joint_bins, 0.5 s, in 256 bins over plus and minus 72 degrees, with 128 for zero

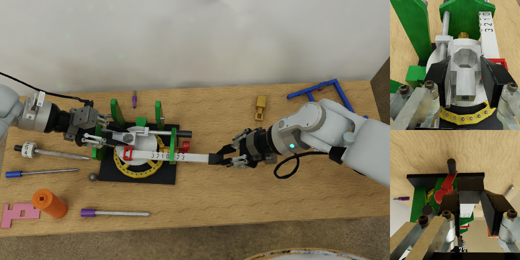R joints 5 41 -52 93 -143 22 38, 447 -35 321, 8 67 -74, -99 13 1, 26. L joints -20 -45 76 -49 -63 -29 74, 509 198 342, -9 -85 -53, -99 11 0, 34. Camera 129 45 1214, 41 -3 -91, -6 -100 0

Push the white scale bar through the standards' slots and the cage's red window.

128 128 128 128 128 127 128 1 128 128 128 128 128 128 128 0
